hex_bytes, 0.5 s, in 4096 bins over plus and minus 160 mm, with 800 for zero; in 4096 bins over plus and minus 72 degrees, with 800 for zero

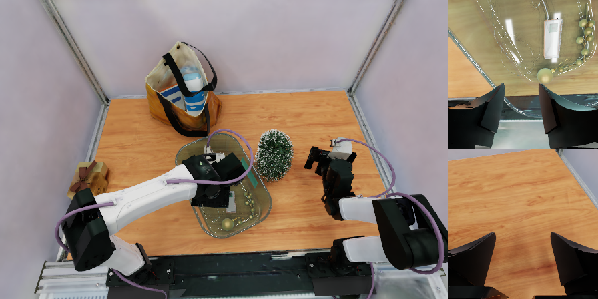R 344 788 488, 18 23 96, 98 1 -18, 88. L -55 750 301, -3 94 34, 100 5 -5, 54. Camera 872, -1 83 55, 100 2 0

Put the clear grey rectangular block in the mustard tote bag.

80080080080080080000075B8DC98781D7F47FC631
